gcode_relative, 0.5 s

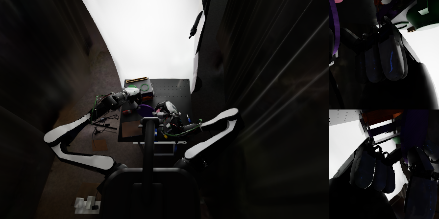R 361 -10 143, 32 95 -1, -93 31 18, 9, tips 37 88 67, 37 54 71, 23 74 6, 39 72 -7, 54 70 -19. L 393 75 159, -36 -75 -55, 93 -31 -18, 5, tips 37 -89 70, 35 -57 72, 19 -74 13, 34 -73 -1, 48 -73 -14. Camera -162 -47 1163, 46 -2 -89, -7 -100 -1

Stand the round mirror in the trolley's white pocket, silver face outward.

T1 G91 G1 X-3.3 Y-24.5 Z57.3 A-4.3 B-10.0 C6.7 S38.7
T1 M100 (thumb) -0.6 10.3 2.8
T1 M100 (index) 0.5 -10.1 3.7
T2 G91 G1 X0.9 Y-0.5 Z2.8 A-0.2 B-0.8 C-0.2 S0.0
